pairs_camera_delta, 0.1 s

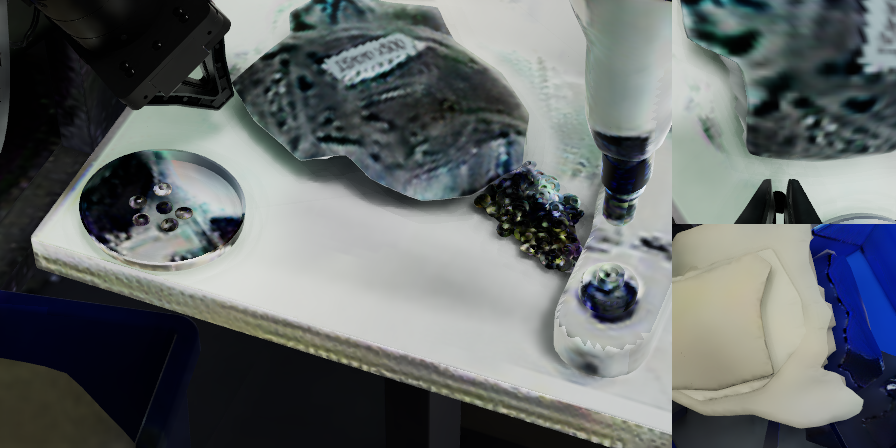R 385 182 412, 34 37 86, 74 46 -49, 98. L -70 -77 1079, 46 40 79, 54 59 -61, 8. Camera 751, -3 -70 -71

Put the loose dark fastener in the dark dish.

R: position x=+0 y=+0 z=+0 | L: position x=+0 y=-15 z=-8 rotation rx=+2.2 ry=+0.4 rz=+0.1 grip=-4
